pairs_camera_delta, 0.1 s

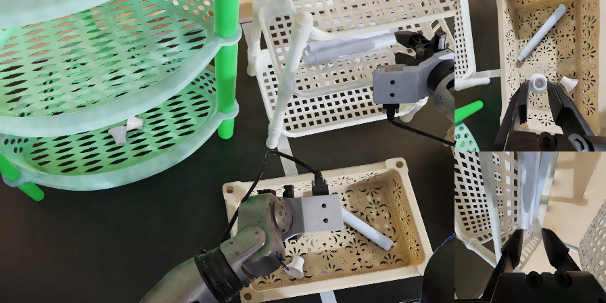R 258 -158 746, -29 -56 78, -19 -76 -62, 29. L 111 110 788, 41 15 90, 8 98 -20, 25. Camera 848, 1 -39 -92

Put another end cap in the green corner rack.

R: position x=+1 y=+12 z=-16 rotation rx=-2.2 ry=-0.4 rz=-3.4 grip=+1 | L: position x=-28 y=-16 z=-6 rotation rx=+4.7 ry=-3.8 rz=+2.5 grip=-25
